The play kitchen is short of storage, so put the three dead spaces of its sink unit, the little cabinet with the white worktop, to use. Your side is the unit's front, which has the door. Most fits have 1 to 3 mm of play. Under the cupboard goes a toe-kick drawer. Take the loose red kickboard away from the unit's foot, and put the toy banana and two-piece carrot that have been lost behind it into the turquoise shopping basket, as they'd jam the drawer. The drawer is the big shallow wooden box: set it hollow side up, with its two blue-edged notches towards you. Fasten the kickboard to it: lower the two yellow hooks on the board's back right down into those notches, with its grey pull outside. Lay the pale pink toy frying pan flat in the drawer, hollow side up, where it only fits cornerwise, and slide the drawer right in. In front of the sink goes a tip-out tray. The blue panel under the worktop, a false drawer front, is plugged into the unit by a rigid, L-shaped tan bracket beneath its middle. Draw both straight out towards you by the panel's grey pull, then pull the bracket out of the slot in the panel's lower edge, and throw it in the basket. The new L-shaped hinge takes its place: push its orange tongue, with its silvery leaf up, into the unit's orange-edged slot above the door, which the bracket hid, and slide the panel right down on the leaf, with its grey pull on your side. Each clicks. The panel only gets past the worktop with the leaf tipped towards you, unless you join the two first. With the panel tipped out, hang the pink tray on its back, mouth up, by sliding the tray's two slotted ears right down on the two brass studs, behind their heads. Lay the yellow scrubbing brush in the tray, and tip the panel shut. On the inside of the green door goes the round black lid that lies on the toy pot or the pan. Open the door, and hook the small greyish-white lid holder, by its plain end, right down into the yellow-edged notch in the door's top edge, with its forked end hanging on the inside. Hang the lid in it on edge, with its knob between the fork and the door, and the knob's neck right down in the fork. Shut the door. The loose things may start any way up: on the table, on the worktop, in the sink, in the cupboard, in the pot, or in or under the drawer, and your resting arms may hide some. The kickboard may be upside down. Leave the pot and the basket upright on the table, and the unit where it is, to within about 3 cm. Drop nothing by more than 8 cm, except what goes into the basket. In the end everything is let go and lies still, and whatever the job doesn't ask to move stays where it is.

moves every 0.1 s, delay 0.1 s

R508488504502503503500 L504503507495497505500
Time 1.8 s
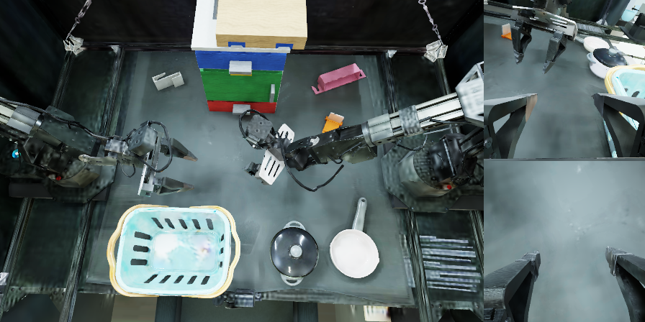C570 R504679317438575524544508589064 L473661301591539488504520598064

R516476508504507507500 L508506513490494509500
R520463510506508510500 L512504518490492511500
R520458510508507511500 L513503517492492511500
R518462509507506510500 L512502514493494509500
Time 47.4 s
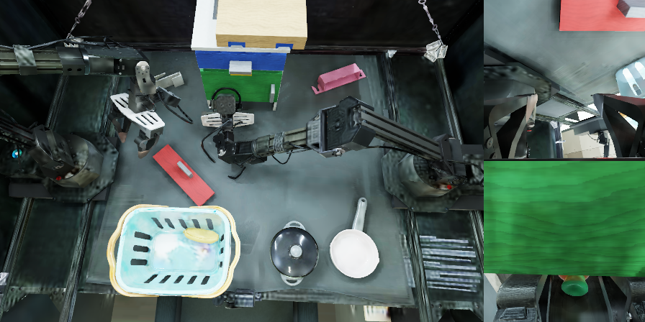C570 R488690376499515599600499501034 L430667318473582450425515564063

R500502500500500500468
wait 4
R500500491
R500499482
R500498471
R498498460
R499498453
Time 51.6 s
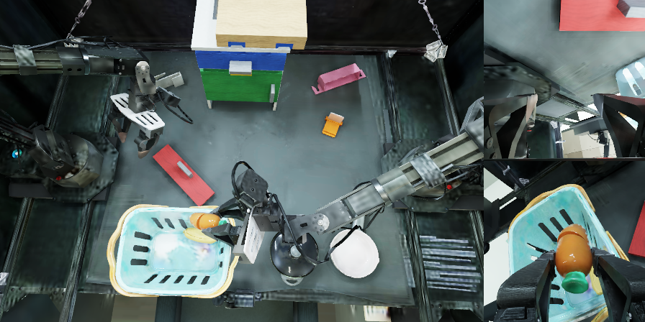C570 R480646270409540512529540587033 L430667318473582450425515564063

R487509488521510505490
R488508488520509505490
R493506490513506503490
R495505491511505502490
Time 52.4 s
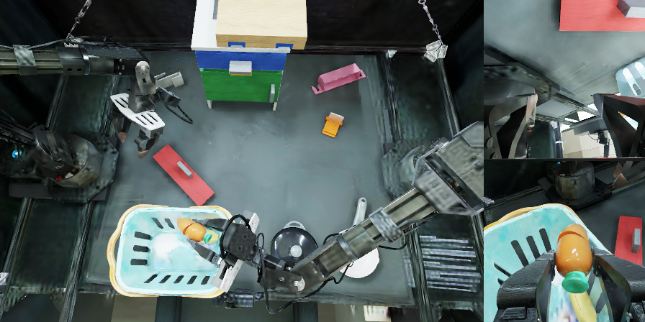C570 R473652267412524541544509589033 L430667318473582450425515564063

R496502491509503502490
R495503490510504502490
R497501490507502502490
R500499491503500502490
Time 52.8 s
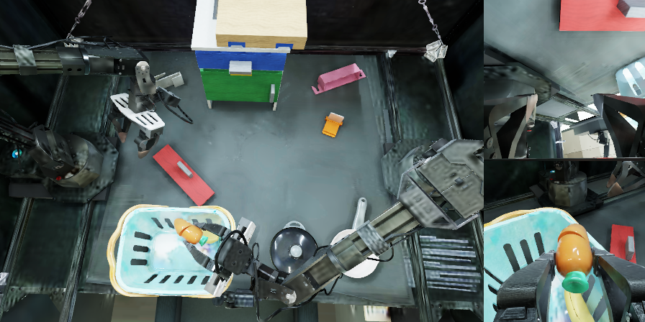C570 R471653266414518548549500587033 L430667318473582450425515564063

R501498492
R502498492
R502499493
R502499492
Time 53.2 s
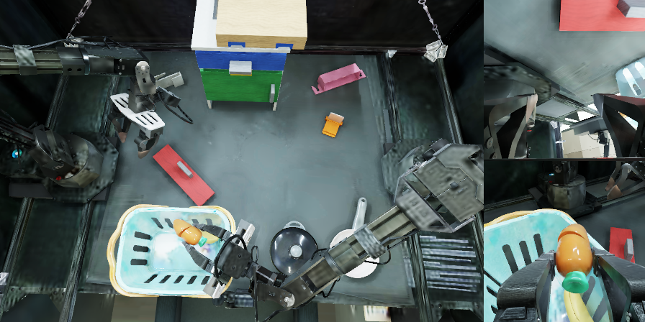C570 R471653266414516549550499587033 L430667318473582450425515564063

R502499492
R502499492
R502499492
R502499492
R501498494
R501499497
hold
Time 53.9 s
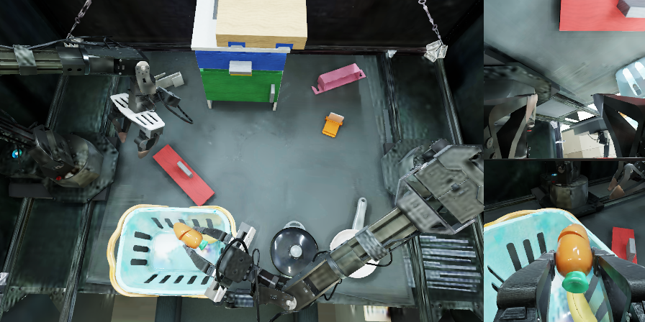C570 R471653264414516548549499587033 L430667318473582450425515564063

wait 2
R500499499500500500524
R500499499500500500524
R500500499500500500519
hold
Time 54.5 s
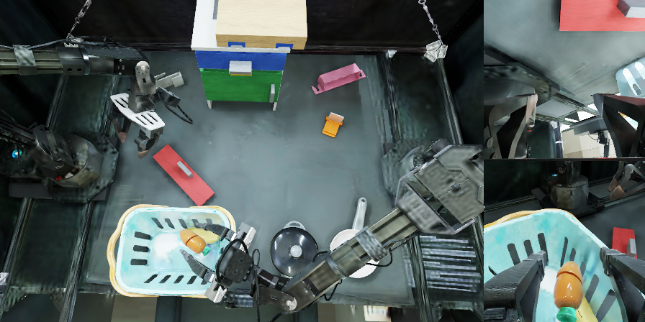C570 R471653264414516548549499587054 L430667318473582450425515564063

hold
hold
hold
hold
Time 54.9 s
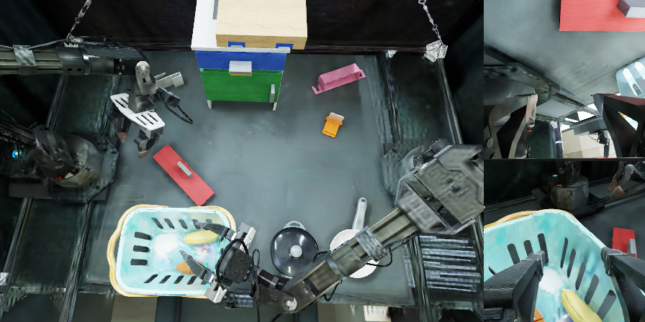C570 R471653264414516548549499587055 L430667318473582450425515564063

R509498512504501496500
R517494524509501494500
R515492523507501495500
R517486528507502496500
R520485535510502495500
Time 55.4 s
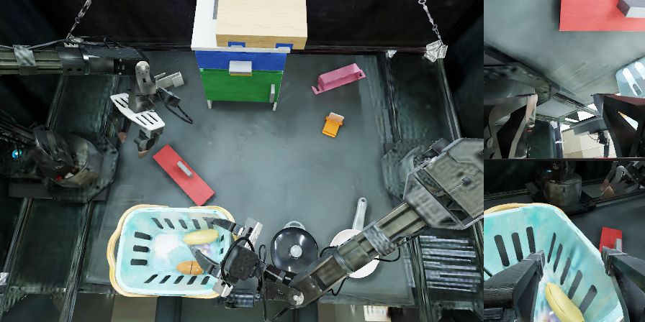C570 R475653268415517549548489587055 L430667318473582450425515564063

R521485539510503494500
R521485542511503494500
R523486542511503493500
R525486543512503493500
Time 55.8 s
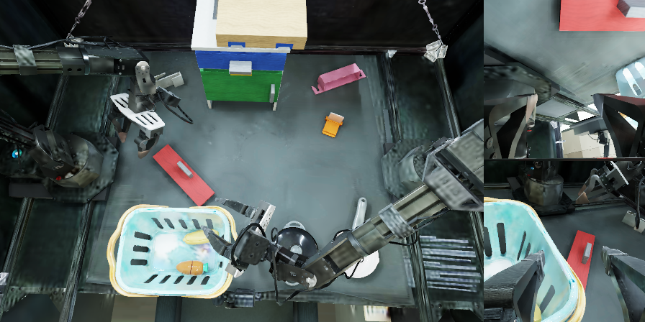C570 R483649278417517552548474584055 L430667318473582450425515564063

R518489532508502495500
R517491532508502495500
R521490535510502494500
R524489540512503493500
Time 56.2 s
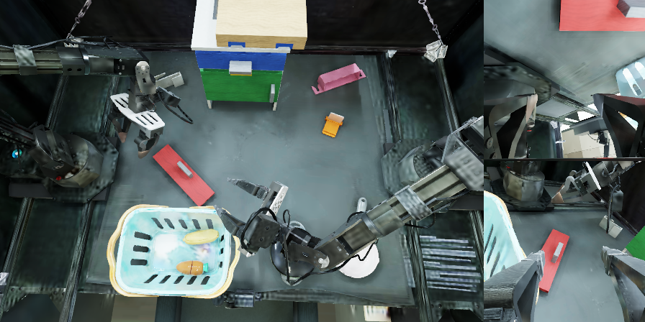C570 R489645287418517555546461580055 L430667318473582450425515564063

R518492531508503495500
R518493532508502495500
R521492535510502493500
R525490540512503492500
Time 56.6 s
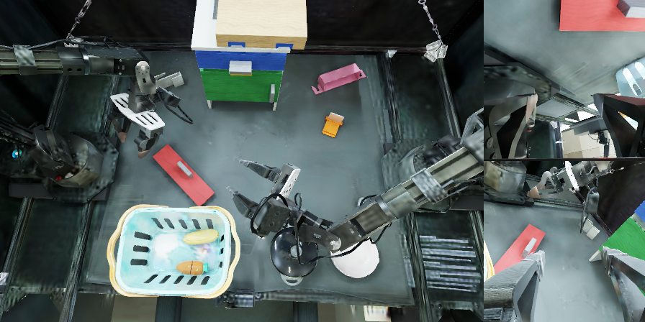C570 R495642297420516558544449574055 L430667318473582450425515564063

R518494531508502495500
R519495530508502495500
R522495534510502493500
R526493539512503492500
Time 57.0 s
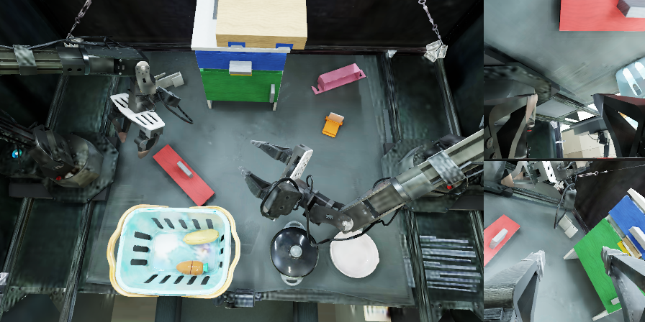C570 R502638306422515561541438567055 L430667318473582450425515564063

R518496530508503494500
R519497530508502494500
R522496533510502493500
R526494540512503492500
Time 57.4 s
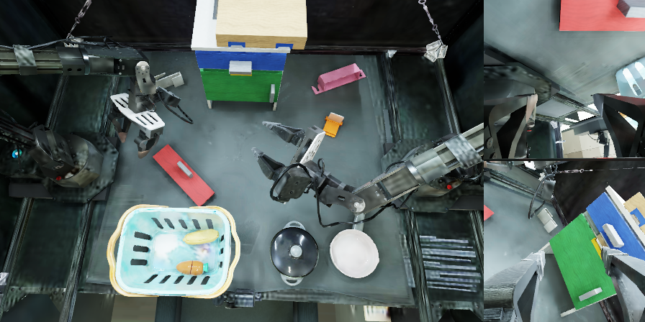C570 R509635315424513564537428559055 L430667318473582450425515564063

R519497530508503494500
R519498528508502493500
R521498531510502492500
R525495539511503492500
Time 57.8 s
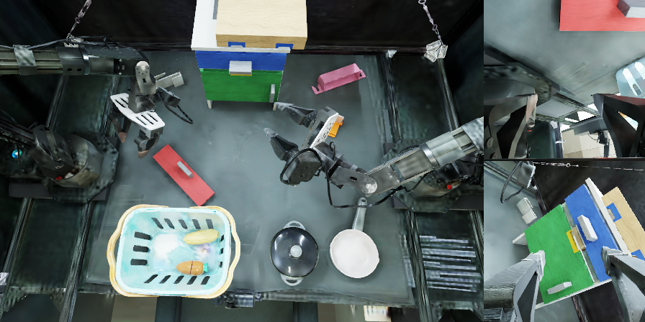C570 R515632325426511566532419549055 L430667318473582450425515564063

R519499529508502494500
R520500528508502493500
R522499531510502492500
R526497538512503491500
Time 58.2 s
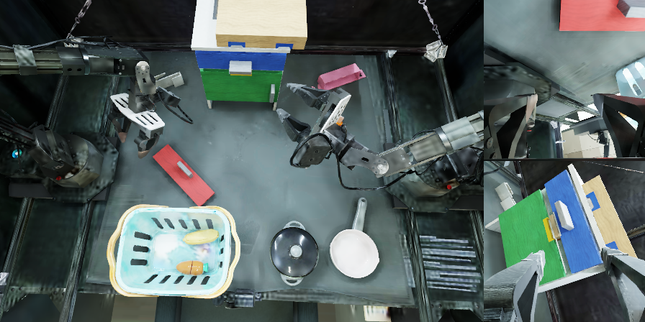C570 R522628334427508568526412539055 L430667318473582450425515564063

R519500528508502493500
R518501527508502493500
R520500530509502492500
R524499538511503491500
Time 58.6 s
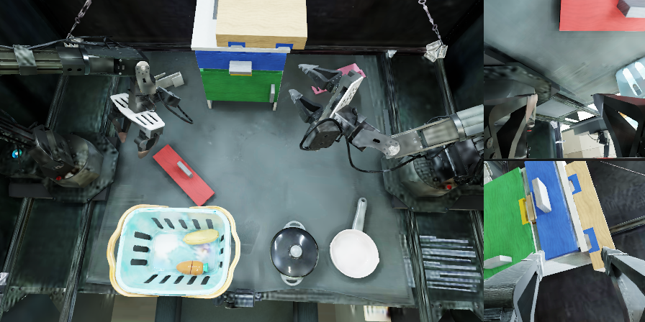C570 R528625343429505570520406528055 L430667318473582450425515564063

R518502528508503493500
R515502528508502492500
R514501532509501491500
R517499541510503491500
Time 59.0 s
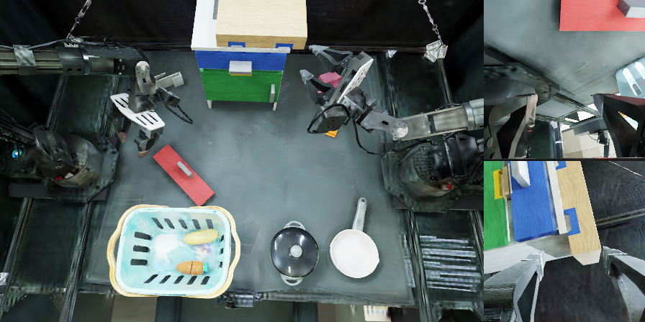C570 R533622353430502571514402516055 L430667318473582450425515564063

R514501540509503491500
R508502533507502492500
R505503528505502494500
R502503523503502495500
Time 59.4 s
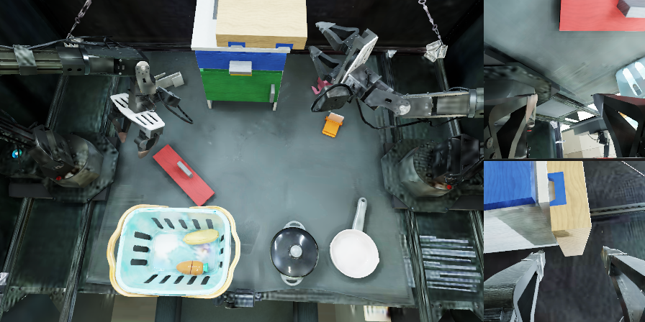C570 R538619365431499573506400504055 L430667318473582450425515564063

R501504517502502497500
R499505514501501498500
R499505514500501498500
R499505515500502497500
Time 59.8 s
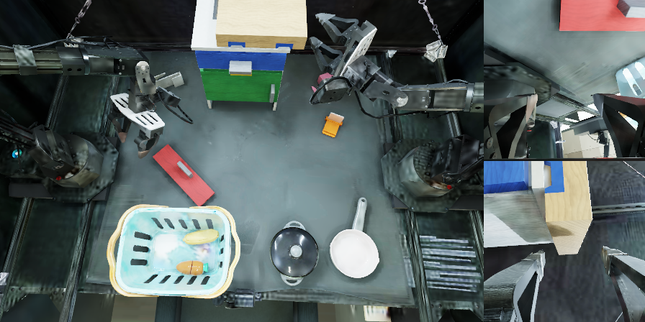C570 R538618369431498573503400500055 L430667318473582450425515564063

R500505515500502498500
R500505514
R500505514500502498500
R500505514500502498500
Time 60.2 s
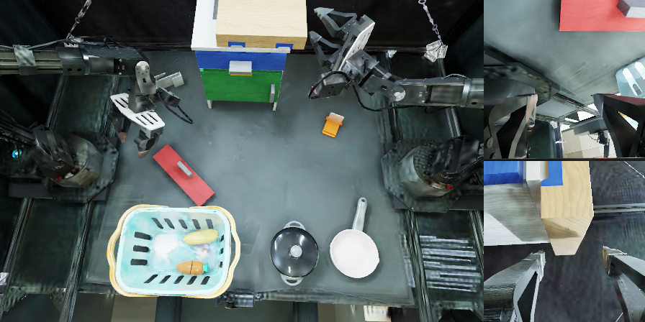C570 R537617372431497573501400497055 L430667318473582450425515564063

R500506511
R501506508498502499500
R501506506498502500500
R501506506498502499500
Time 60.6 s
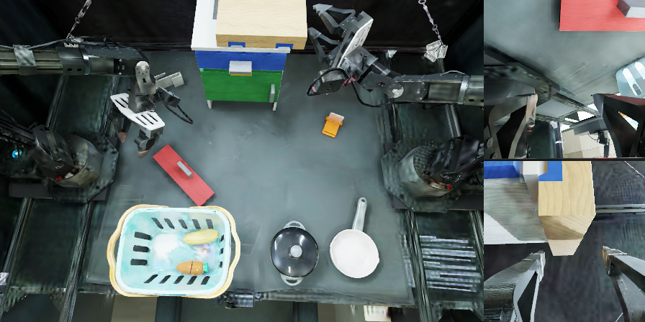C570 R537617374431497573500400496055 L430667318473582450425515564063

R501506506498502499500
R501507506498502499500
R502507506
R502507506
R502507506
R502507506498502500500
R502507506498502500500
R502508506498502499500
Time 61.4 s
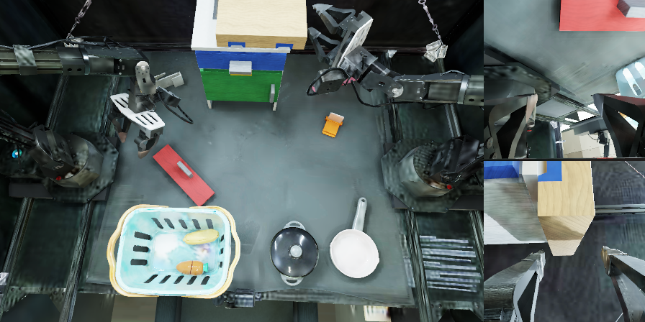C570 R537617374431497573500400496055 L430667318473582450425515564063

R502508506498502499500
R502508506498502499500
R502508506498502499500
R502508506498502499500
R502508506498502499500
R502506505
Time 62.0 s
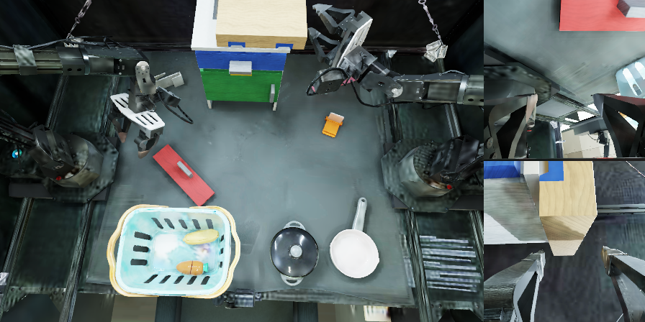C570 R537617374432497573500400496055 L430667318473582450425515564063

R501504503
R501502501
R500501501
hold
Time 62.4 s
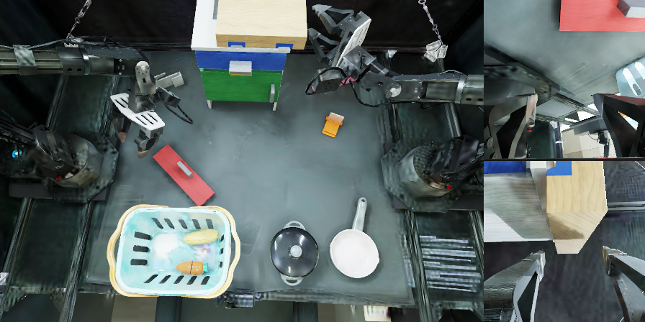C570 R537619375432499574500400498055 L430667318473582450425515564063

hold
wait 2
R496499506
R491499511
R492499510500499500500
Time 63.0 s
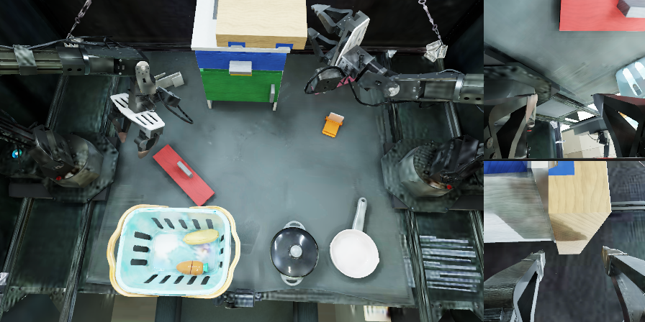C570 R536619377433499574500400498055 L430667318473582450425515564063

R493498509
R492499508
R492499507
R495499504
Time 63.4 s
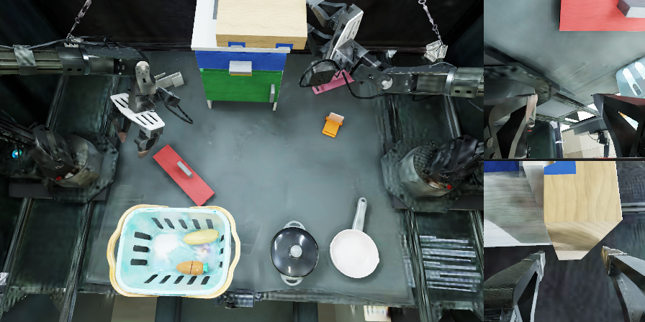C570 R534619380432499574500400498055 L430667318473582450425515564063

R495498504
R494499505
R493499505
R494499506
